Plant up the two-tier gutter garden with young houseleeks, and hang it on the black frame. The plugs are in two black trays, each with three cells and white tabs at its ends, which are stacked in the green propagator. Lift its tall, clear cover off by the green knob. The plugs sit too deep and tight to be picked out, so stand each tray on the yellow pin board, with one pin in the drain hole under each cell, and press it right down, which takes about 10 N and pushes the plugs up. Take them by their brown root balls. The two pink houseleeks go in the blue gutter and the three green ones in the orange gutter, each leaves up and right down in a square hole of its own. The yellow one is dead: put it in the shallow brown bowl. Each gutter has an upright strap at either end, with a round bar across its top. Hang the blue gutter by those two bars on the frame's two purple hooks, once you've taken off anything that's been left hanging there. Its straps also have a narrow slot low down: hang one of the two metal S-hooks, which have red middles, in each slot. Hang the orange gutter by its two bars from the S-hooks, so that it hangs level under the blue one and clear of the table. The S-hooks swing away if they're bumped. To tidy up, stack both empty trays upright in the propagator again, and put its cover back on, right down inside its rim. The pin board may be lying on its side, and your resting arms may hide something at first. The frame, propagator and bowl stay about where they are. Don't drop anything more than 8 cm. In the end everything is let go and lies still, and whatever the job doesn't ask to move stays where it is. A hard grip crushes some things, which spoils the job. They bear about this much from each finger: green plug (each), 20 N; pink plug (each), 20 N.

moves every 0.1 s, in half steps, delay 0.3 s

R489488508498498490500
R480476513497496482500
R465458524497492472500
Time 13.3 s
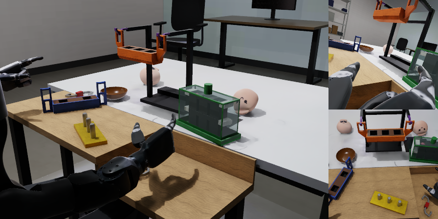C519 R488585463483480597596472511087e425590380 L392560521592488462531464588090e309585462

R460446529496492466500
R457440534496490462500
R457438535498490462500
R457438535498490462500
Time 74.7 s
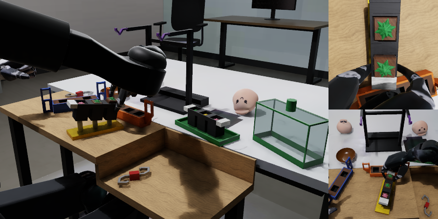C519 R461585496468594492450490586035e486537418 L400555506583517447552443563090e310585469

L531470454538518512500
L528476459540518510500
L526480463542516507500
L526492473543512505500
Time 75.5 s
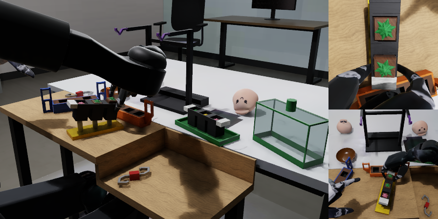C519 R461585496468594492450490586035e486537418 L411550490566556450571432517090e317582487

L521510482542510499500e513484540
L523510482540510499500e510478547
L519508483542510499500
L519508483544510499500
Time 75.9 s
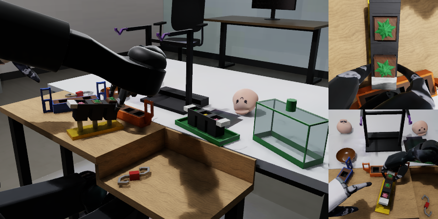C519 R461585496468594492450490586035e486537418 L415553487562569464572431493090e321582492

L521508480542510499500e520476545
L521508480542510499500e517470552
L520508487543510501500
L520506489542508499500
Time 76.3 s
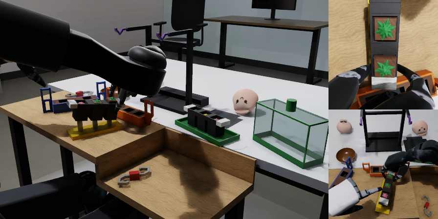C519 R461585496468594492450490586035e486537418 L419557484560578481572437470090e324579499

L521508482542510499500
L523506482542512497500e532470545
L524506486542512495500e531462552
L522502500542510495490
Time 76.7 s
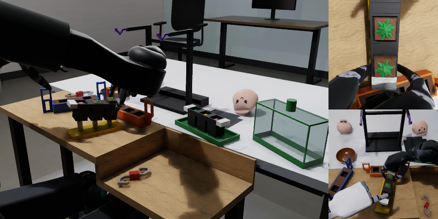C519 R461585496468594492450490586035e486537418 L422560481558581500570450450090e328575506

L524502508541510493490
L523504506541512493489e525454551
L522506509541512493494e521446553
L523504516543510493492
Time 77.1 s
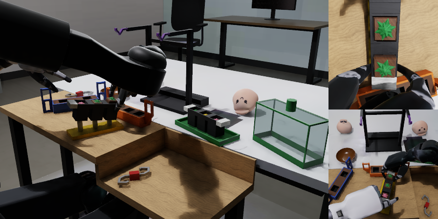C519 R461585496468594492450490586035e486537418 L427563479561578518565465433086e334570512

L523502518543510493495
L524506512541512493492e529450542
L524506512541512493494e531446541
L523502516535510492492
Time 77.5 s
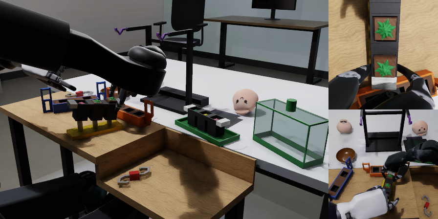C519 R461585496468594492450490586035e486537418 L431565480566568533559482421072e338563520

L519500515527508493494
L514508510522506496500
L509506505514502500500e515466520
L507506505510502498500e514464522
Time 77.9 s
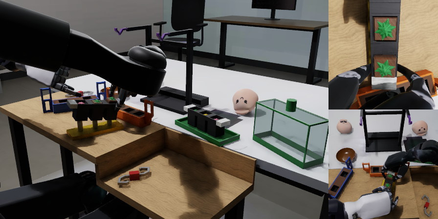C519 R461585496468594492450490586035e486537418 L435567482571555543552500414060e343556525

L508502511510502496500
L508506513510500496500
L505508507506500499500
L502504502e508476513
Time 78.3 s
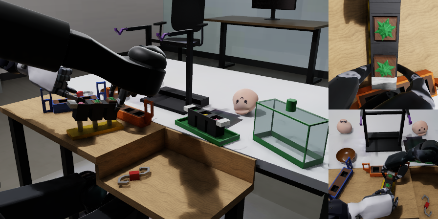C519 R461585496468594492450490586035e486537418 L436569482573551546549507413059e345552528

Le508474513
L503492508
L504492510
L503496506
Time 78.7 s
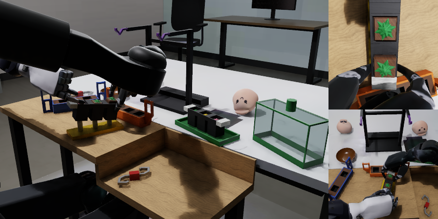C519 R461585496468594492450490586035e486537418 L436571482573550546549509413059e346550529

hold
hold
hold
hold
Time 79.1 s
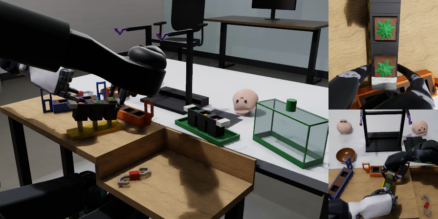C519 R461585496468594492450490586035e486537418 L437570483574549547549510413059e346548530

L501508504
L501516506
L501526506
L501532504e503484508
L498534502e506480509
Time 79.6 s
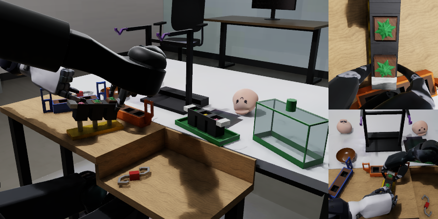C519 R461585496468594492450490586035e486537418 L437570484574548548549510414059e346548530

L501524508
Re504488501 L506514509
Re504486501 L500520502
L498512498500500500490e502494502
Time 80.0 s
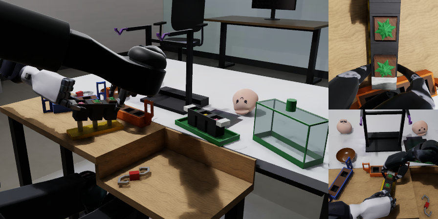C519 R461585496468594492450490586035e486537418 L437577484573550547549510414059e346547530

L497506496500500500490e505492503
hold
L504492501
hold
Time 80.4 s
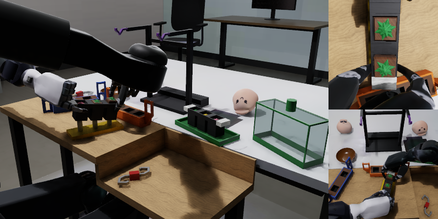C519 R461585496467594492450490586035e487536418 L437580485573549548550510414051e346547530

hold
L500498500500500500460
L500500500500500500460
L500500498500502500470
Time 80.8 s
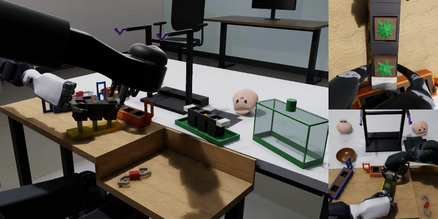C519 R461585496467594492450490586035e487536418 L437580485573549548549510414049e347546531

L500500498500502500470
L500500500500500500470
R500502498499500496490 L498502498499500496490
L498506498499500492490
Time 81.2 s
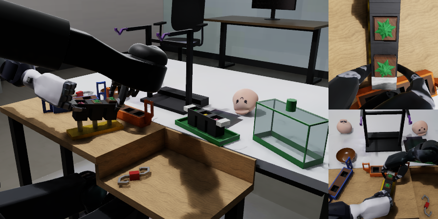C519 R461585496467594492450490586035e487536418 L437580485573549548550511414035e347546531

R498504498497498492490 L496510499498500488490
R496502499496498490490 L494512499498498486490
R496502499496498488490 L492516499498496486490
R493502497496498488490 L489522498496498487490
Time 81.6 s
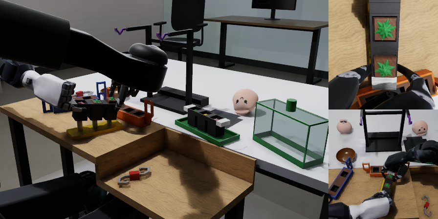C519 R461585496468595492451490586035e487536418 L437579485575545548549510414034e345547530

R491504497496498490490 L489526496496498488490
R493506497497498492490 L489530496498498490490
R493512497497496494490e499488508 L489536496499498494490
R493516497497496494490e499490508 L491536495498498498490
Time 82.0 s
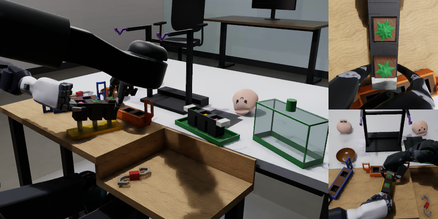C519 R460585496475596491451495587035e487534419 L437580486580536548551503414034e341552528

R496504499 L493524497
R498500502 L496520499
R500504502 L498522500
R501504504 L498522500e487520484
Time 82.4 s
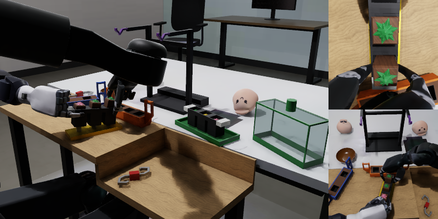C519 R459589495478597488450499587035e487534420 L435584485581533548551500414034e338556525

R500504502 L498522500e487522484
R498510502 L496526501
R498508500 L496524499
R500508500 L498520500
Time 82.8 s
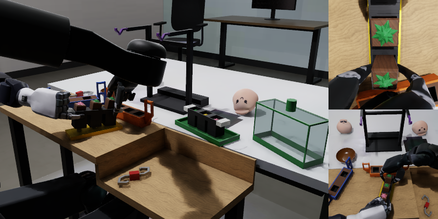C519 R459589496478597488450499587035e487534420 L435585485582531548551499414034e337558524

R500508500 L498518500
R500508500 L498518500
R500508498 L498518500
R500508498 L498518500
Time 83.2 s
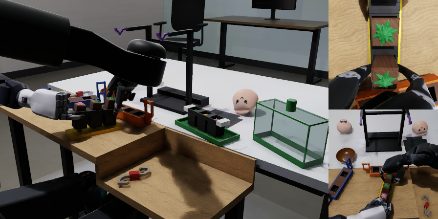C519 R459589496478597488449499586035e487534420 L435585485582530548551499414034e336559523

R498508500 L498518500
R500508500 L498518500
R500508498 L498518500
R498508498 L498518500
R500508500 L498518500
R500508500 L498518500
R500508498 L498518500
R498508498500500500520 L498518500
R498508498500500500520 L498518500
R500508498500500500516 L498518500
R497496505502500502505 L496518501
R502488510 L496514501
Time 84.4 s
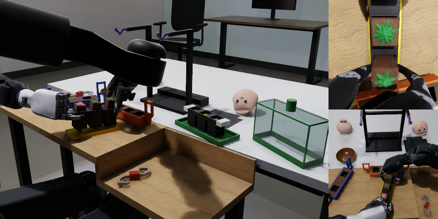C519 R459590495479597488449500586038e487534420 L436586485582530548551499414034e336559523

R501490508 L496510501
R501492504 L498506502
R503482504 L498506502
R505474505 L500504502
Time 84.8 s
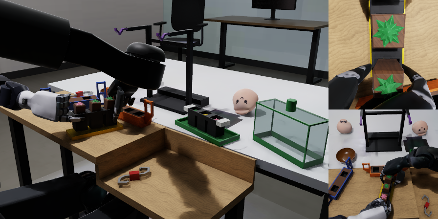C519 R459593494478597486450501586044e486535420 L435587485582531549551499414034e337560522

R507470505 L500504502
R509472503
R508478501 L500504502
R506482501 Le492510491
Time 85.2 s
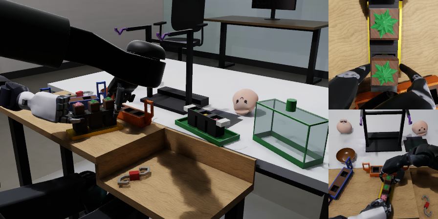C519 R459590496478597487450500586044e486534420 L435588485581532549551500414034e336560522

R504484501 L500504502e490512489
R504484501 L498506500
R506482501 L498506500
R506484499 L500506500
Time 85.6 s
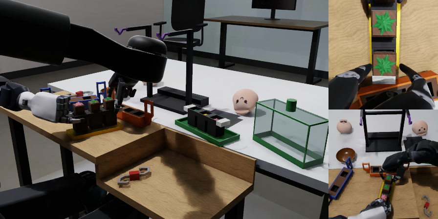C519 R460586496478597488449500586044e487532421 L435588485581532548551499414034e336560522

R504490499 L500506500
R502494500e504486501 L498506500
Re502488502 L498506500
R504494499 L498506500
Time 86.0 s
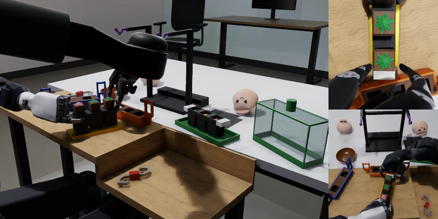C519 R461584497479597488449500586044e488530421 L435588485581532549552499414034e335561521

R504496499 L498506500
L498504500
L500504500
L498506500
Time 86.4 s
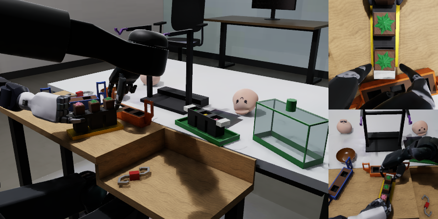C519 R461584497479597487449500586044e488529421 L435588485581532549552499414034e335561521

L498506500
L498504500
L500504500
L498504500
L498504500
L498504500502500500521
L500504500500500500521
L498504500500500500516
L500496498
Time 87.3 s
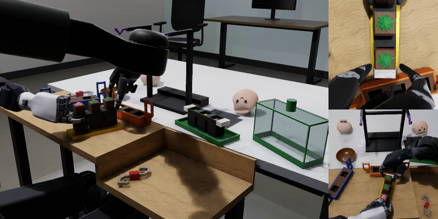C519 R461583496478597487450500586044e488529421 L435588485581532549552499414034e335561521

L500496498
L502496498
hold
L502482500
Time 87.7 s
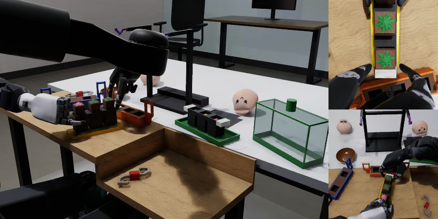C519 R461583496478597487450500586044e488529421 L435589485581532549552500415044e335561521

L502468502
L502442502500504500500
L504416501499506496500
L505388503503508491500
L500378502503510493500
L494374501505512493500
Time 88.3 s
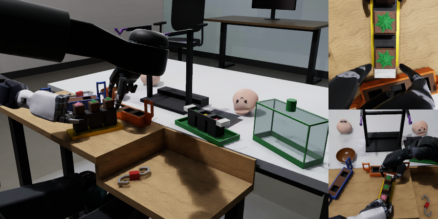C519 R461583496478597487450500586044e488529421 L434586484580535548551500414044e335559523

L492374501507512491500
L486412500507508491500
L480448503511504492500
L473506498511498490500
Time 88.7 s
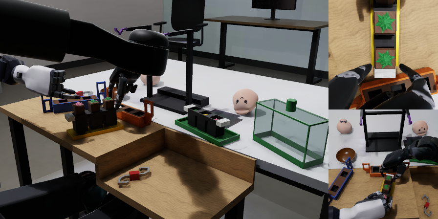C519 R461583496478597487450500586044e488529421 L433567484583535543546499411044e336549529

L473540494508494488500
L472554488499494492500
L482550487497494492500
L488540486498496490500
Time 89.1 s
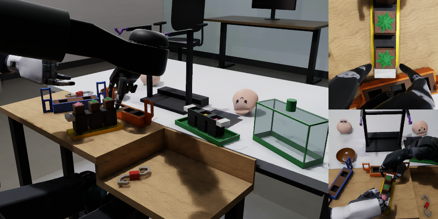C519 R461583496478597487450500586044e488529421 L430561485586526544545504411044e333545531

L491536485497498492500
L493526485497498492500
L498516488499498492500
L498508490497498492500
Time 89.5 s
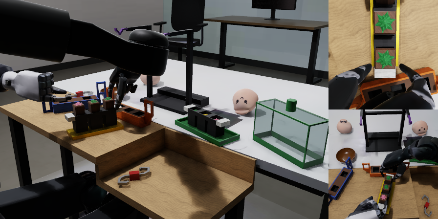C519 R461583496478597487450500586044e488529421 L427571484585521548549503413044e328553525

L503504493497500492500
L505504493499500494500
L507504495499500494500
L507502493499500492500
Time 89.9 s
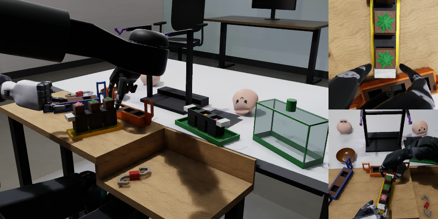C519 R461583496478597487450500586044e488529421 L426576483585518550551502414044e326557522

L507500495499500492500
L505494493
L503488495
L503486495
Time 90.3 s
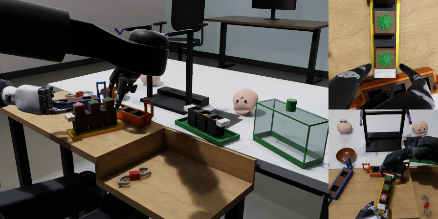C519 R461583496478597487450500586044e488529421 L427579483585517551551501414045e326559521

L503486495
L503486495
L502488498
L502492498
